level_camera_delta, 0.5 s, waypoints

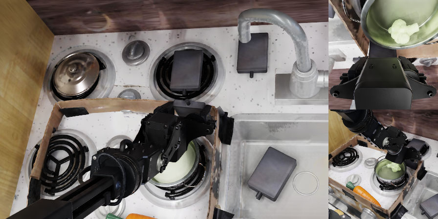R -135 629 307, 16 73 67, -97 0 23, 48. Camera 705, -23 87 44, 97 26 0

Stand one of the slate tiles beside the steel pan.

R501500504502501500493
